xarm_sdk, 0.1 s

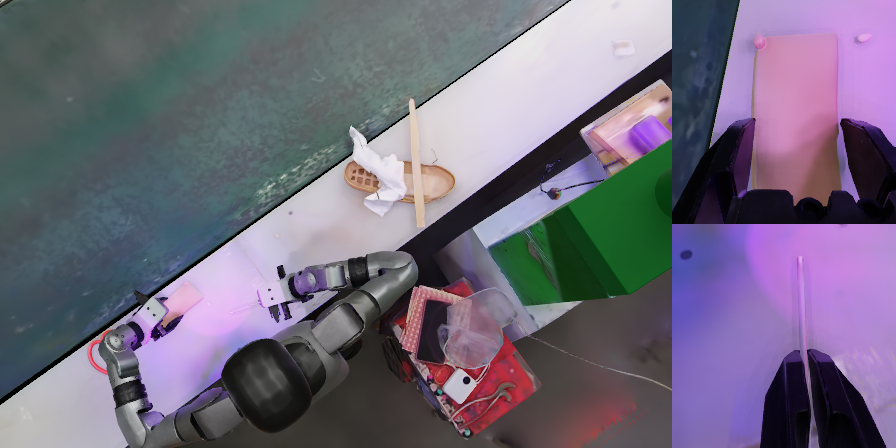R 147 -31 11, 22 73 -64, 96 -28 0, 4. L 254 147 15, 7 -66 -74, -99 -11 1, 49. Camera 9 -138 1468, 13 -9 -99, -59 -81 0
right.set_servo_cartesian([146.6, -31.0, 11.2, -179.8, -50.0, 73.4])
right.set_gripper_position(41)
left.set_servo_cartesian([253.8, 146.8, 15.3, 179.5, -41.9, -83.5])
left.set_gripper_position(511)

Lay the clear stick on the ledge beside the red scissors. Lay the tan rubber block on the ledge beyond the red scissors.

right.set_servo_cartesian([147.3, -31.4, 27.5, -179.4, -52.0, 73.0])
right.set_gripper_position(0)
left.set_servo_cartesian([252.3, 155.3, 46.7, 179.1, -41.8, -80.1])
left.set_gripper_position(310)
